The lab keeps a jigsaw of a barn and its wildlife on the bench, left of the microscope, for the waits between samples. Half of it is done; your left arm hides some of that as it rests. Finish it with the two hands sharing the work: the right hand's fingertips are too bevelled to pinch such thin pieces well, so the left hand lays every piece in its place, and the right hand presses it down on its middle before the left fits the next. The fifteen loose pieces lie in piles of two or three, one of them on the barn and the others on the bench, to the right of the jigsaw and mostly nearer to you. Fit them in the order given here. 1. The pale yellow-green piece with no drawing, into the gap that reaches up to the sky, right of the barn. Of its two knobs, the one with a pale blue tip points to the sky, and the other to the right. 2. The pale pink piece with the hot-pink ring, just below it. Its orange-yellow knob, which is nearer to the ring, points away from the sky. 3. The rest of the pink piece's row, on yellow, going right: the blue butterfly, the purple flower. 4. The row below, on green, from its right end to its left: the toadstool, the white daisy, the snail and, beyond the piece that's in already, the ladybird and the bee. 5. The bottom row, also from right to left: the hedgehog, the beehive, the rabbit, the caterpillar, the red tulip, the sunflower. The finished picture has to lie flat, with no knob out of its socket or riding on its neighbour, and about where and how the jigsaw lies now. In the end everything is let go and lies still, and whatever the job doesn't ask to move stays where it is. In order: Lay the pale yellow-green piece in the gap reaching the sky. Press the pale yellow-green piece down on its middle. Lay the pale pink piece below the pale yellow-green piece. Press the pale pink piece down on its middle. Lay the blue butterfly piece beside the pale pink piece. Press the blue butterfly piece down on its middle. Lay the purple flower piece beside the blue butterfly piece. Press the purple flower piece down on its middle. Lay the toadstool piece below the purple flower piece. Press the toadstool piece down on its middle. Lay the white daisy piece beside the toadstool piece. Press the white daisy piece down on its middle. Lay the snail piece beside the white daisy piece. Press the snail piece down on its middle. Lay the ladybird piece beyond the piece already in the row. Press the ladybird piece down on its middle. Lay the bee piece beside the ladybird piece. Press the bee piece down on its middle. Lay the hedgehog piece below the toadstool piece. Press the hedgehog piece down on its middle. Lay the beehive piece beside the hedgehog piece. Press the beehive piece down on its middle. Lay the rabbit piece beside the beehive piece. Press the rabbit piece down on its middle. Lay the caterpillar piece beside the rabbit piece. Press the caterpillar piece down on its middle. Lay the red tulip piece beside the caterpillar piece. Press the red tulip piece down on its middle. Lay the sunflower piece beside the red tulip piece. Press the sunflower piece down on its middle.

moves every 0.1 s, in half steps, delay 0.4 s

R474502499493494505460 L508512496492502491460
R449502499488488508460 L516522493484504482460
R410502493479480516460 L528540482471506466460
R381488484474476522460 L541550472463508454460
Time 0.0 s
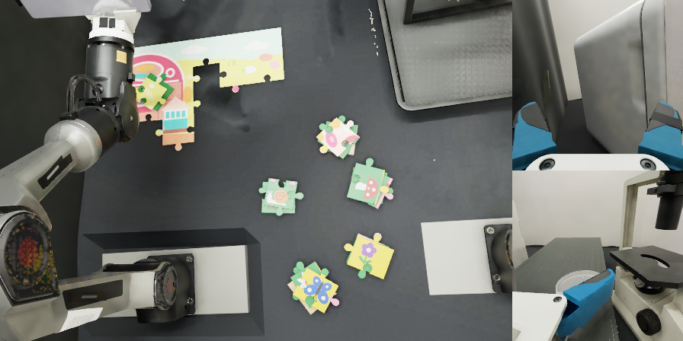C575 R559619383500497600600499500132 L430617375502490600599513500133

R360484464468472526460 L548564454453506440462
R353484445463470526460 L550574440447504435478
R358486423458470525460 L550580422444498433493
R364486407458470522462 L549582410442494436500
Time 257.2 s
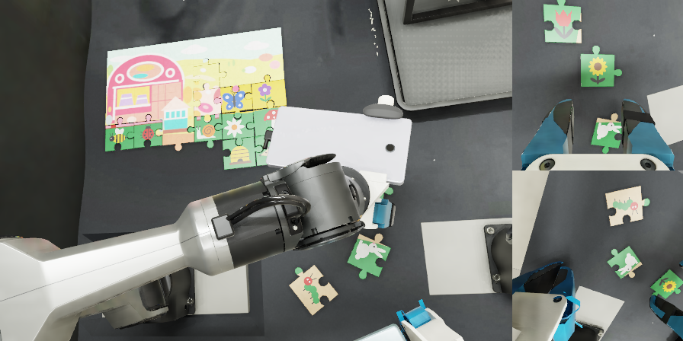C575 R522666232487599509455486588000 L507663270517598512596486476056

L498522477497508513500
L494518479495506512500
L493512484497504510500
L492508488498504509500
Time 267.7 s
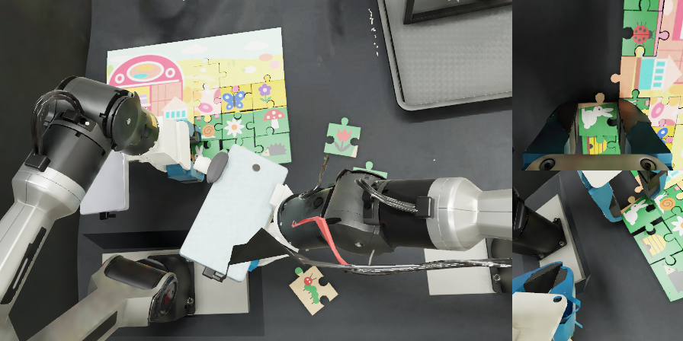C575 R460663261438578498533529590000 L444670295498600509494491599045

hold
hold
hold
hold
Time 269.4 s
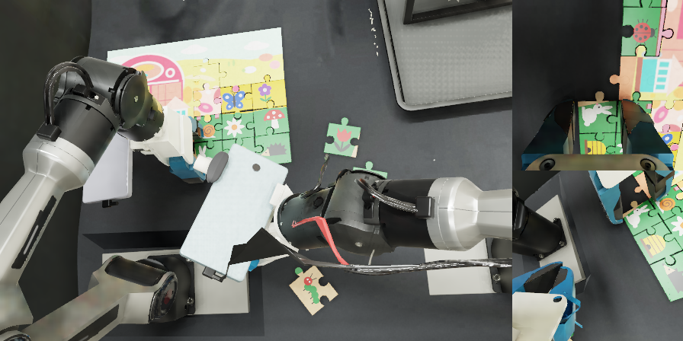C575 R460663261438578498533529590000 L444672296498600503494497600053

L500498500
L500494503503500500500
L502486507508500499500
L502478510513500497500
L493464518519494495500
L484456523524488494500
L450452529525470492500
L423452532526454491500
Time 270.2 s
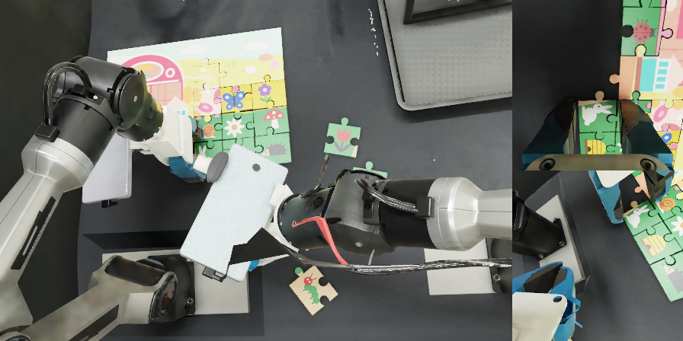C575 R460663261438578498533529590000 L444671296498600504494496600051

L396458528523438491500
L383464522522432492500
L373472506518430494500
L369474498518428494500
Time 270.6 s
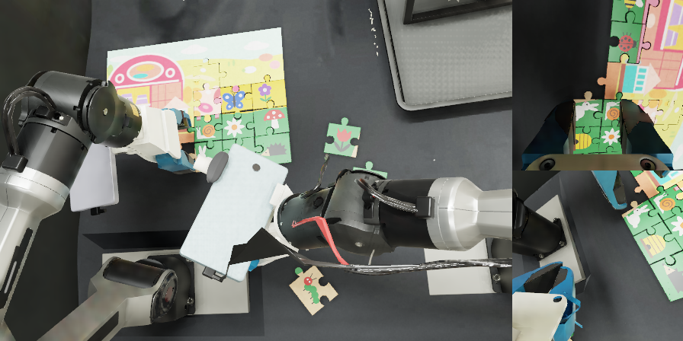C575 R460663261438578498533529590000 L439665300501599515484485598051

L383478491517436496500
L397480489516444500500
L424484491514460502500
L443486494512470502500
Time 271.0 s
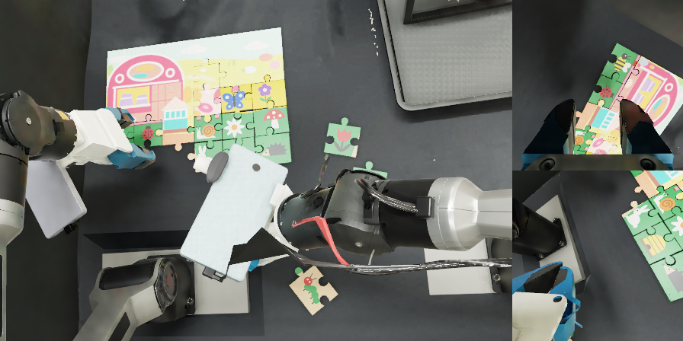C575 R460663261438578498533529590000 L420660301497597523447479582051

L467488502509482502500
L484492507506492502500
L491492511506496502500
L491492511507498504500
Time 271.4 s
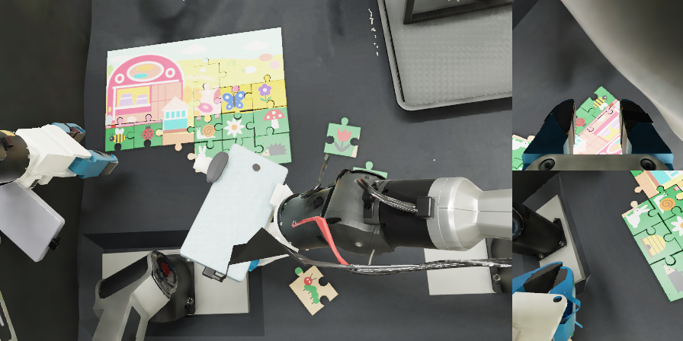C575 R460663261438578498533529590000 L405659297492596526425477562051

L493492512507498504500
L494492510506498502500
L496494507
L499496504
L497498503
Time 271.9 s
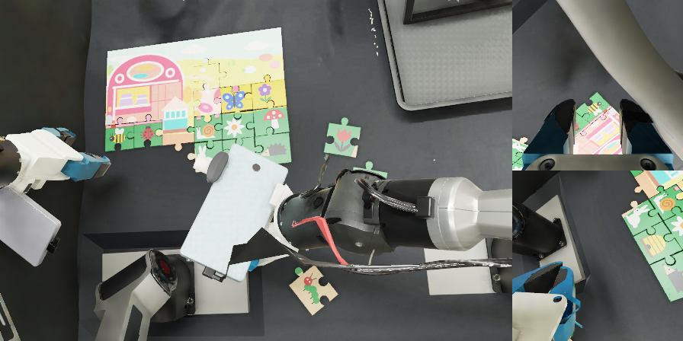C575 R460663261438578498533529590000 L402658297490596527422476558051

hold
hold
hold
hold
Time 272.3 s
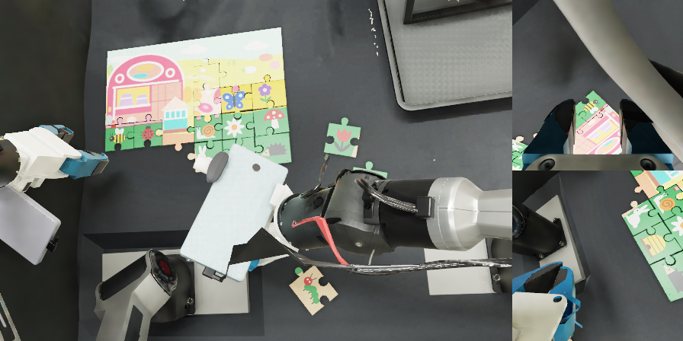C575 R460663261438578498533529590000 L402658298490595528422475557051

R484494510503498497500
R469488521504496495500
R447482547509492489500
R439486567513490485500
R443494590519488477500
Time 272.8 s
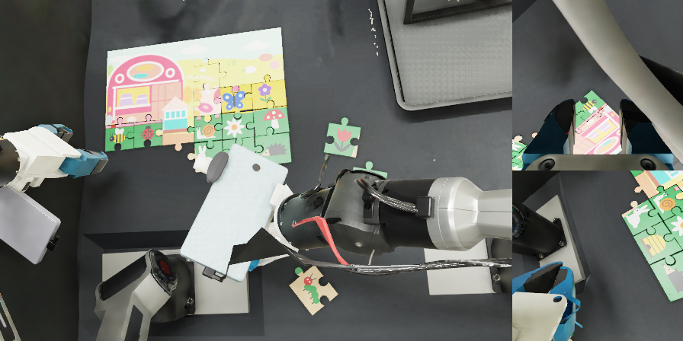C575 R460663261438578498533529590000 L401658298489595529422474557051

R448502605520490473500
R465518617521494468500
R477530621520496467500
R495548606515498466500
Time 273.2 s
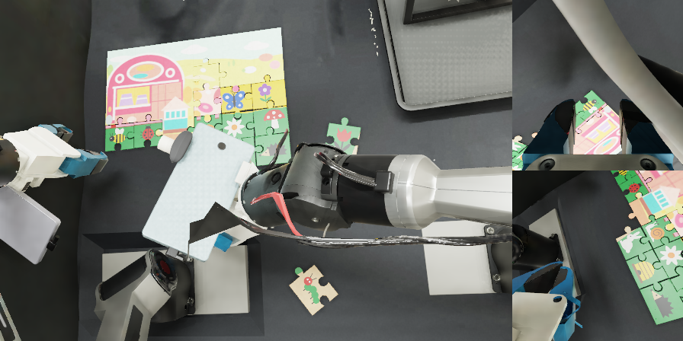C575 R451658269441581500532523592000 L401658298489595529422474557051

R504558589510498466500
R510560553505498473500
R512556526501498480500
R512548507499498486500
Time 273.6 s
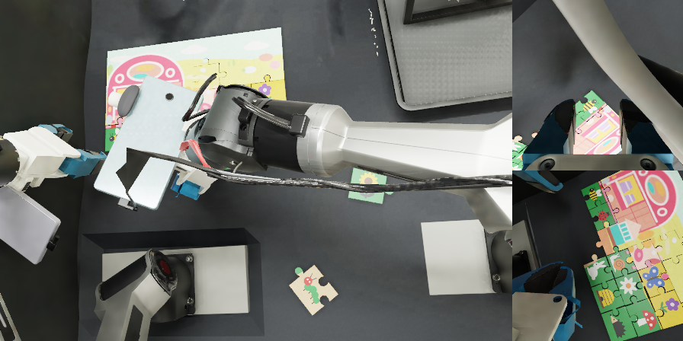C575 R443659288453588508532508594000 L401658298489595529422474557051

R508544499497498487500
R508540499498498490500
R510540498498498490500
R511536496498498490500
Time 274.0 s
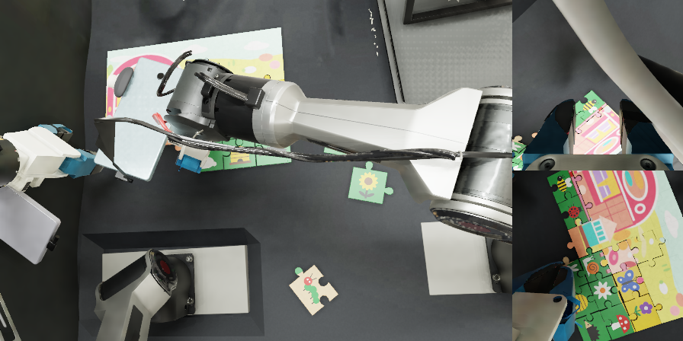C575 R445667297465593511533501594000 L401658298489595529422474557051

R511536496498498490500
R511534496498498493500
R511530496498498493500
R511526496498498493500
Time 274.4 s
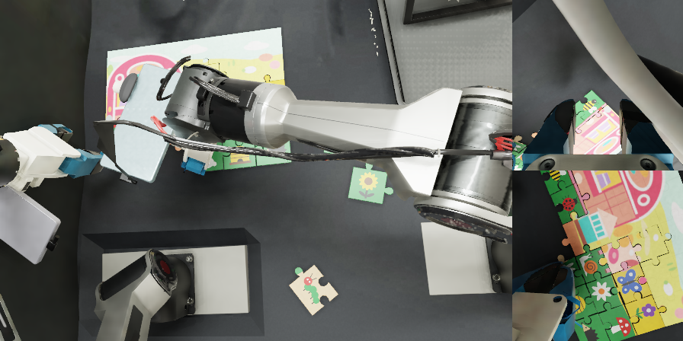C575 R445671297468594510533501594000 L401658298489595529422474557051

R511524496498498493500
R511524496498498493500
R511524496498498493500
R511524496498498493500
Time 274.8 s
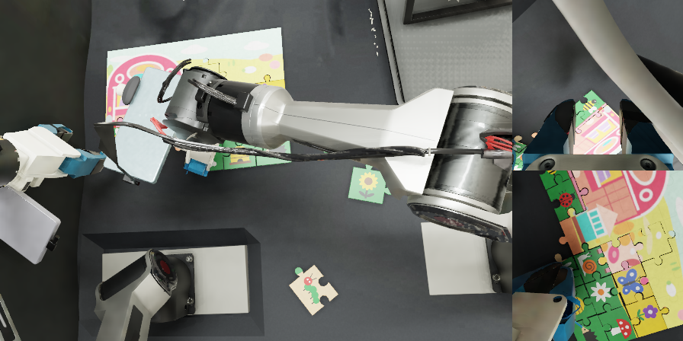C575 R446673297470595509533501594000 L401658298489595529422474557051

R511524496498498493500
R507508498500498497500
R503492500502498501500
R500480500502498504500
R497470500503498505500
R493444502504498511500
R487420503506500518500
R487428503506500515500
R490448502504500511500
R492468501502500507500
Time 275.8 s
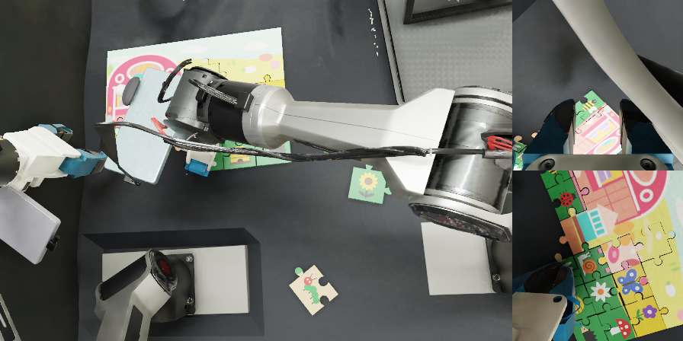C575 R446672297470595510532501595000 L401658298489595529422474557051

R494474501502500507500
R494474501502500507500
R492474501502500507500
R492478501
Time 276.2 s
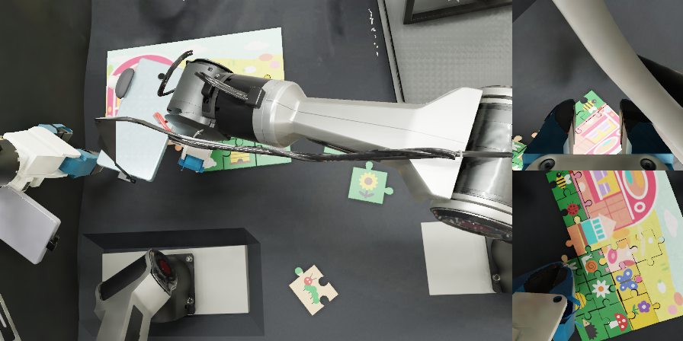C575 R445666298465593511532500595000 L401658298489595529422474557051

R494486501
R494490501
R494496501
R497498500
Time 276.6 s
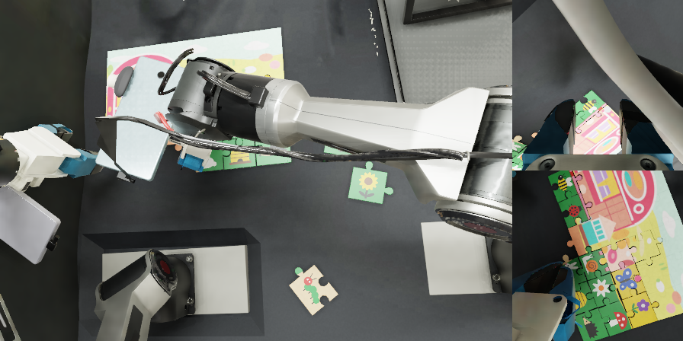C575 R445664298464593511532500595000 L401658298489595529422474557051

hold
hold
hold
hold
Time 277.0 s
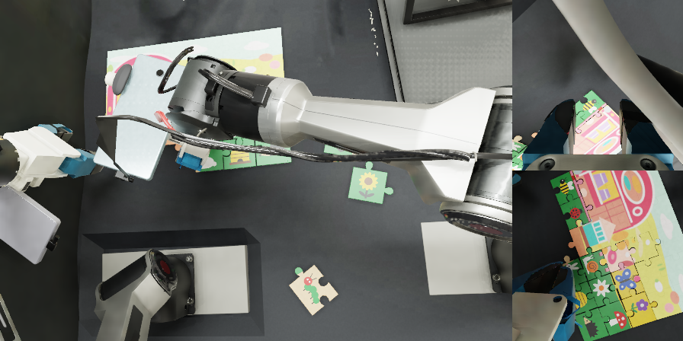C575 R445663298463592512532500595000 L401658298489595529422474557051

hold
R505496478503494500500 L500500500500500500506
R512488458508488499500 L500500500500500500506
R523480425514478499500
R532472399518470500500
R545470384523462504500 L526492503505510504500
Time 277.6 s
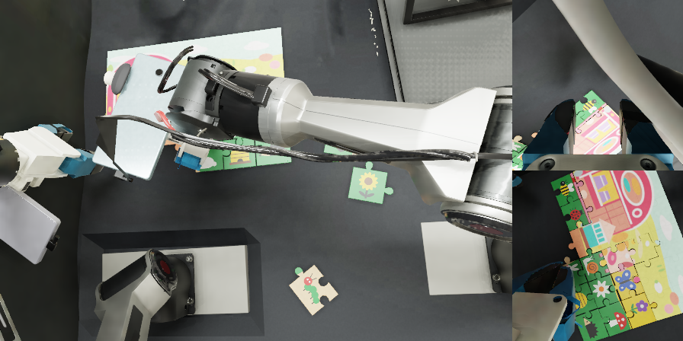C575 R445663298463592512532500595000 L401658298489595529422474557052

R556470377525456505500 L549484507510520506500
R567474379526452509500 L597492508513542506500
R576476381525450511500 L633504506510558506500
R584482387525446513500 L656516497509572505500
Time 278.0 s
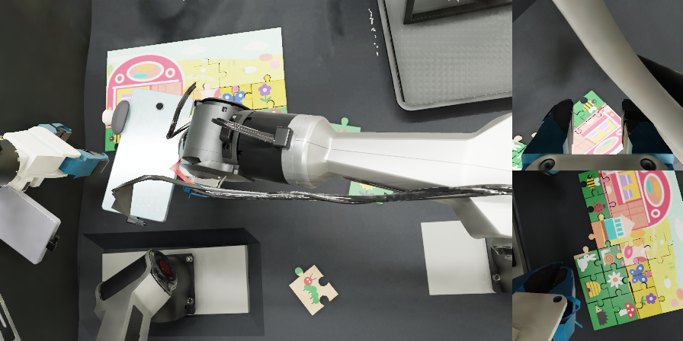C575 R449659286461591514519493598000 L402657298489595529422474557056

R588488391524444515500 L660518490509574502500
R596498398524438518500 L654520475506578502500
R602504403523436519500 L653520463506580502500
R607516409520432522500 L650520448503582503500
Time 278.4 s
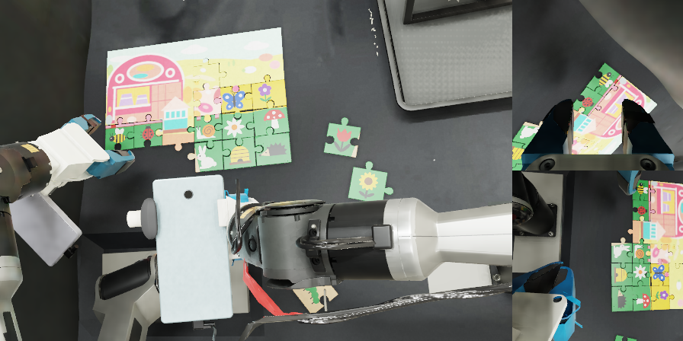C575 R461654265452587514491480597000 L418656299495593537439467572056

R609526416518428523500 L645520436502582504500
R611540423516426524500 L635520420499584504500
R611550429514422524500 L628518409498584506500
R598554441510430522500 L614518397498584509500
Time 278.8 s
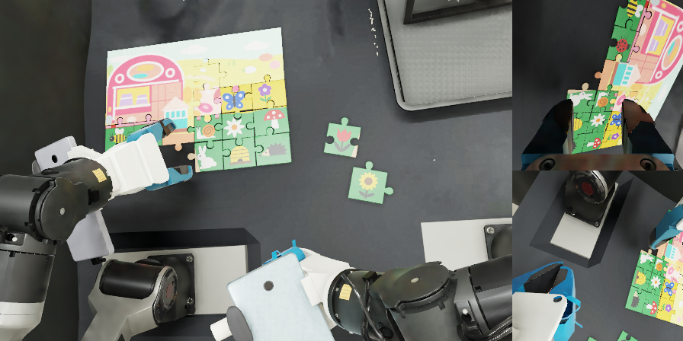C575 R478653248441580505461465585000 L443658295511591539478464591056

R585554451509436518500 L608520387497584513500
R562544463507452514500 L595518376496582515500
R543532473504464511500 L588514373497580516500
R523516485502480507500 L570514391497564516500
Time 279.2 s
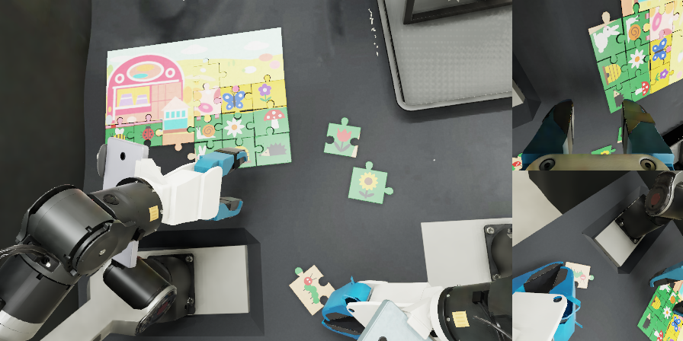C575 R496660235433572484435452559000 L466660281527592529524464590056

R509506492500490503500 L553518409496548517500
R503502497 L533524439493524520500
L518530460494510523500
L506530474492502522500
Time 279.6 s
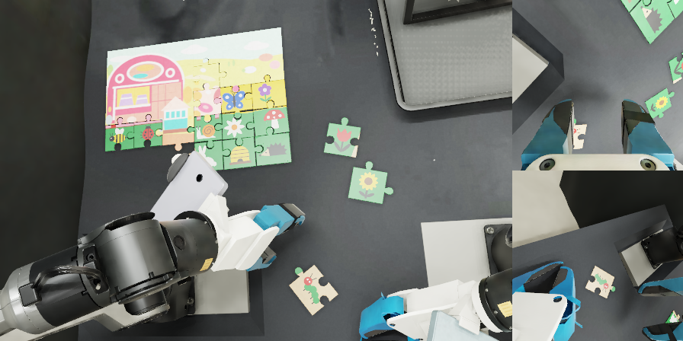C575 R506666229433567468426445539000 L481663260528595512566472570056

L498528477493500520500
L494520482494500516500
L493518484496500515500
L492512488497500510500
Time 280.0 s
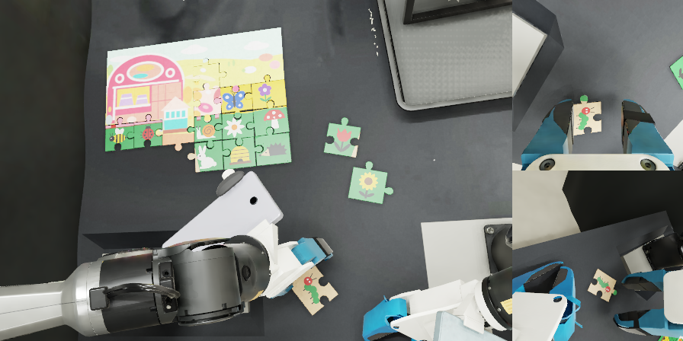C575 R507666228434566465425445537000 L487667251519598505578482560056

L492510491498500509500
L492506494
L492506494
L494504495
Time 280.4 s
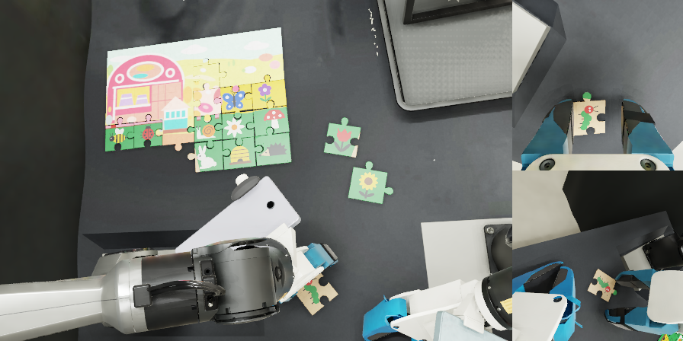C575 R507666228434566465425445537000 L488670249512599502579489560056

L494504495
L494504495
L497502497
hold
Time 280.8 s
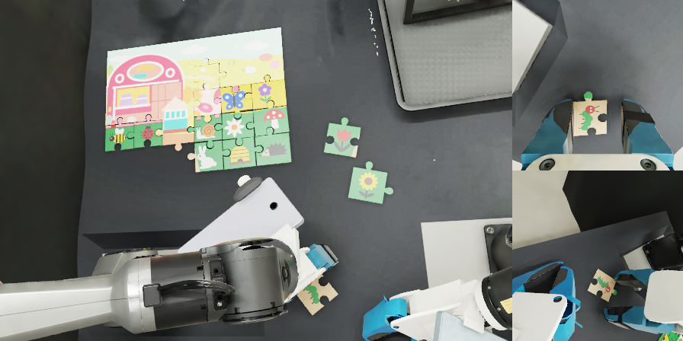C575 R507666228434566465425445537000 L488671249510599502579491561056

hold
hold
hold
L498506496499500504500
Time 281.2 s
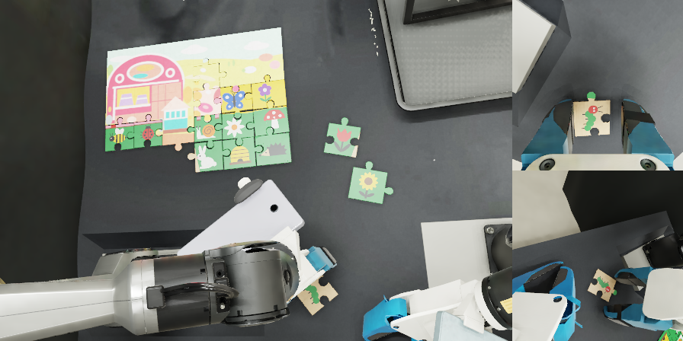C575 R507666229434566465425445537000 L487671248508600502579492560056

L495510491495498509500
L496512489497498510500
L496512489497498510500
L499510492496500507500
L499508494
L499506494497500503500
L498506496
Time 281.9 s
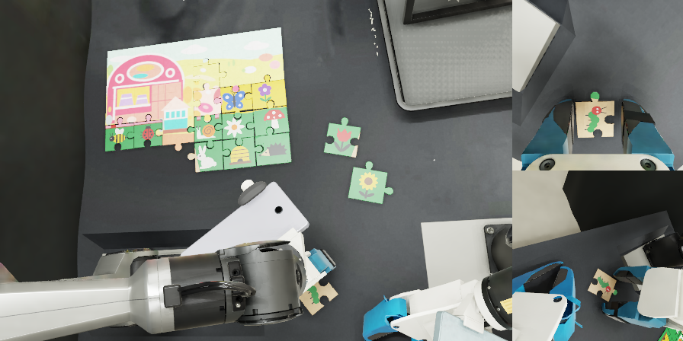C575 R507667229434567465425445537000 L487673247504600500579497561056

L498506496
L498506496
L498506496
L498506496
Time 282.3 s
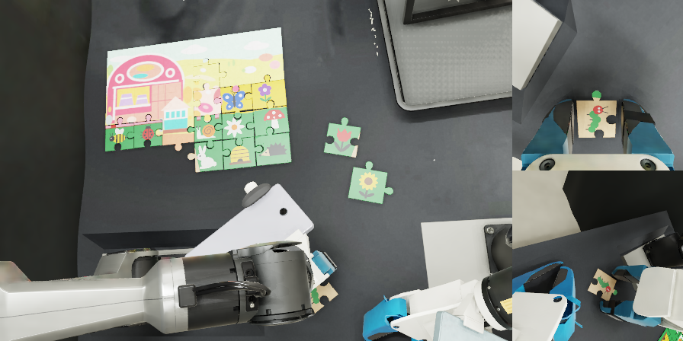C575 R507667229434567465425445537000 L487673246502600499579499561056

L498506496500500503483
L500506497500500503483
L500506500499500502491
L499504502499500502495
L499504502500500500495
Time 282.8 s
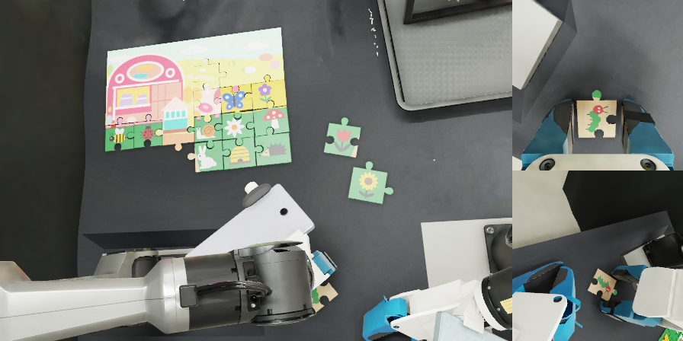C575 R507667229434567465425445537000 L486673246501600499579500561053

L497504500502500501495
L499502502500500500505
L499498502
L503486503501500493500
L507476501502500488500
L514458512502496478500
L520442522503492471500
L519440542506484471500
L512448557506478477500
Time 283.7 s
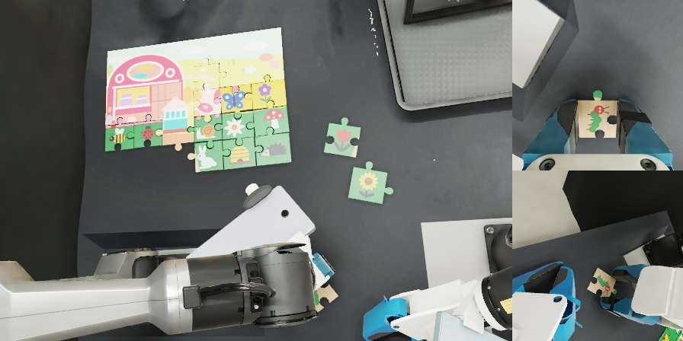C575 R507667229434567465425445537000 L487673245501600499579500561045

L504460558506478484500
L498470553505480488500
L499476536505488491500
L499480523505494494500
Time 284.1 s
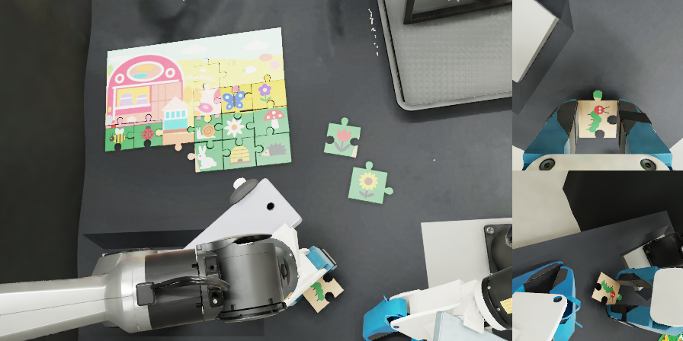C575 R507667229434567465425445537000 L489667248512599500575491566045

L498484514505498494500
L498484512504498495500
L498484512504498495500
L499484510504500495500
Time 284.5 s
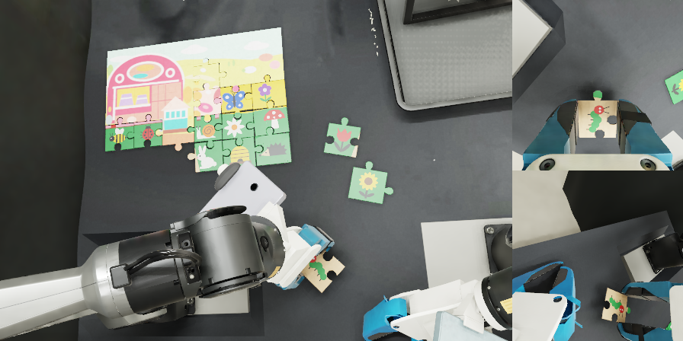C575 R507667229434567465425445537000 L489665254516599501567488573045

L501486508
L502490507
L502494507
L502496504
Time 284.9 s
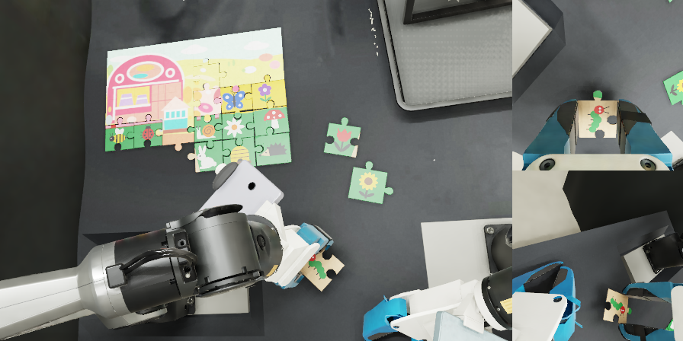C575 R507667229434567465425445537000 L489664255517599502567487573045

hold
hold
hold
hold
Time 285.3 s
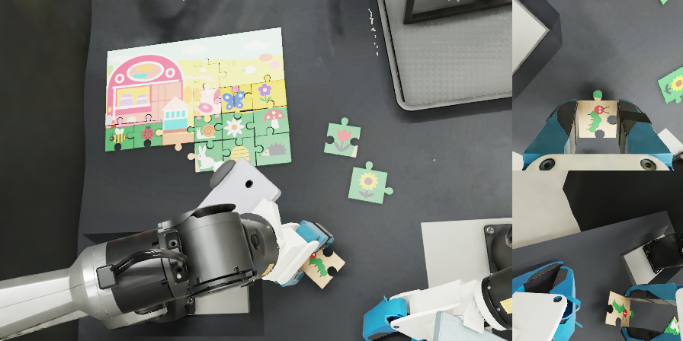C575 R507667229434567465425445537000 L489663256519598503567485573045

L494492523504492495500
L484486547506486492500
R484492507498512496500 L460486586511474491500
R469484516498524493500 L436492614512466495500
R440468528492544488500 L412500622514458499500
R418456539487558487500 L399504619514456502500
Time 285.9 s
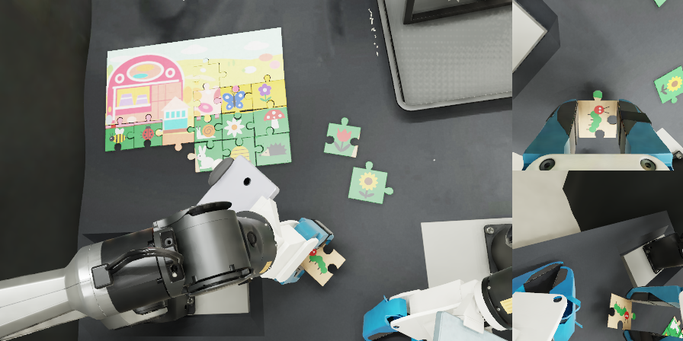C575 R507667229434567465425445537000 L489662258521598504565483574045

R398458560484572484500 L384508604513456503500
R389464574481578482500 L377510595512456505500
R386474590480578483500 L367512579510456506500
R391482596480574486500 L361514567511456509500
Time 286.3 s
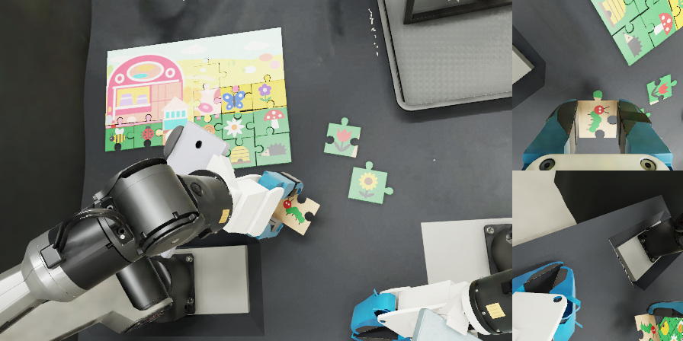C575 R502665232433570475429449548000 L478659276522596516547475585045

R402494605482568487500 L355518546507454511500
R405496611482564490500 L351522532503454513500
R416504620482562493500 L373524514497462510500
R423508623481560495500 L400526505491470508500
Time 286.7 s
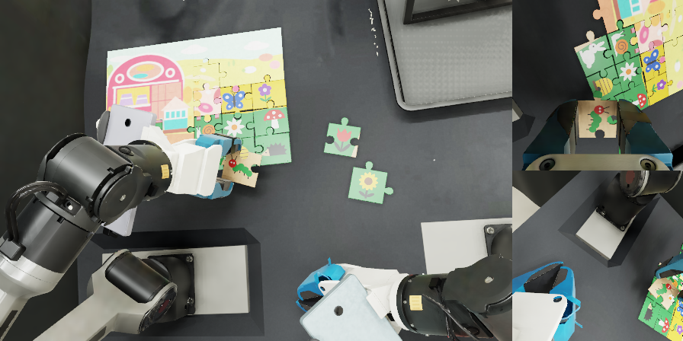C575 R484661244435576497452462579000 L457660290513596526524471593045

R435514628483556496500 L446530502482484503500
R441516630481554497500 L479534501476492501500
R455516619486546498500 L499532502476498498500
R466516607487540500500 L506528499477500496500
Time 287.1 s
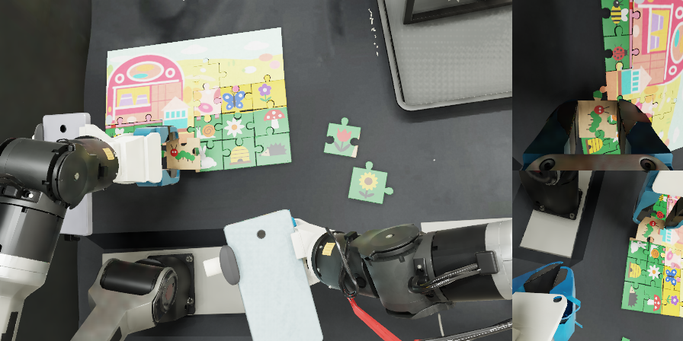C575 R469662263441580513483473595000 L434663295500596529501471596045

R477510580490530499500 L507524498480500496500
R484506560492522501500 L508518496484500494500
R490498531496512502500 L508514496488498495500
R494494513 L509512495491498495500
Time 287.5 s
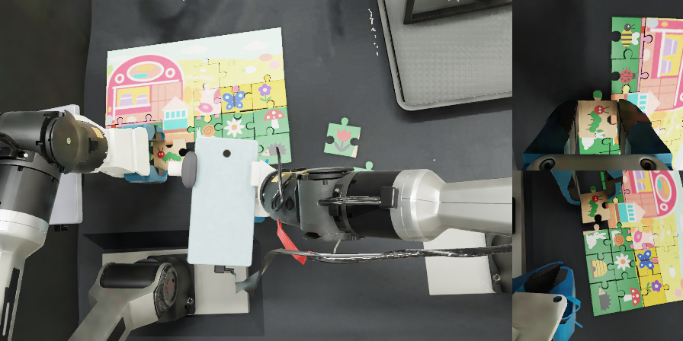C575 R461666284449583522512482598000 L429667295498598517496482598045

R495492503 L509508495494498498500
R495490503 L509506495
R495490503 L509506495
R496492502 L507506495
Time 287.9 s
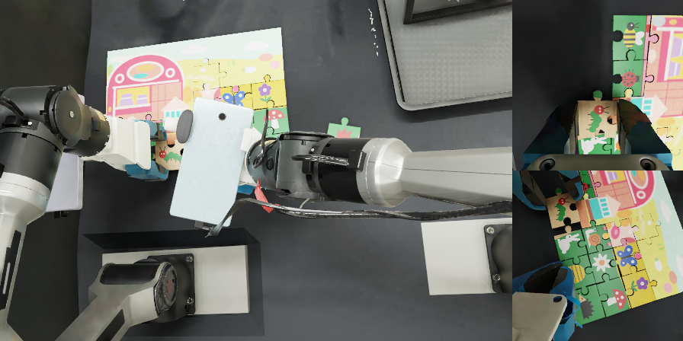C575 R459669293452584524524486596000 L429669296499599511497489599045

R499494502 L507506495
R500496500 L505504497
L504502498
L504502498
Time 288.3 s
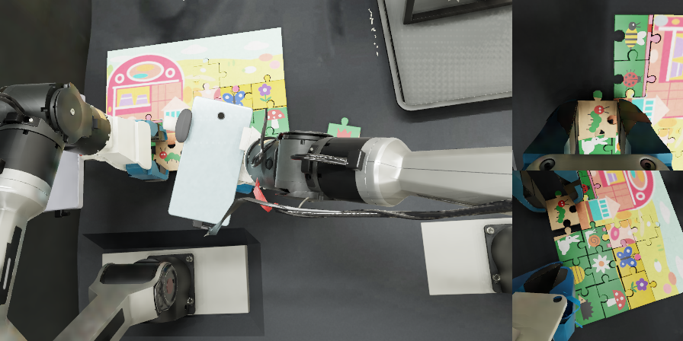C575 R458668293451584524524486596000 L429670296499600510496490599045

hold
hold
hold
hold
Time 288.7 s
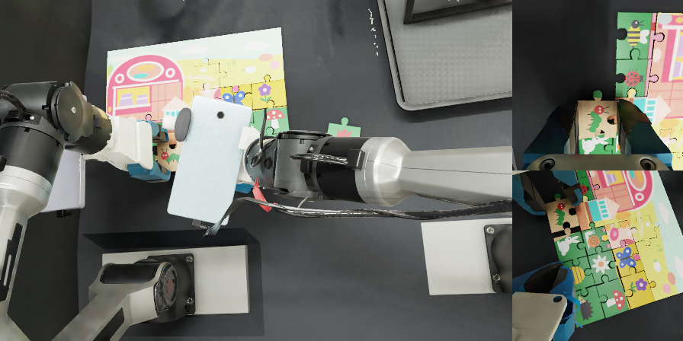C575 R458668293451584524524486596000 L430670296499600509495491599045

L498498499504500501500
L497496497509498502500
L497498497507498501500
L497502500502498501500
L497506503496498499500
L497508503491498498500
